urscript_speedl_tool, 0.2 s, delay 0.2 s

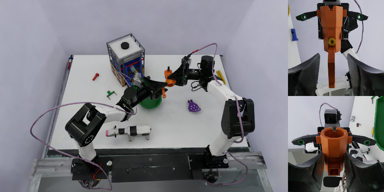R 149 718 539, -98 12 16, 13 99 7, 36. L 117 723 494, 79 -13 60, -12 -99 -6, 53. Camera 981, 2 86 52, 100 -2 0

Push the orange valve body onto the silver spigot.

speedl(in_tool([0.000, 0.000, 0.000, 0.00, 0.00, 0.00]), a=5) # right
rq_move(255) # right
speedl(in_tool([-0.002, 0.001, 0.053, -0.07, -0.05, -0.01]), a=5) # left
rq_move(107) # left
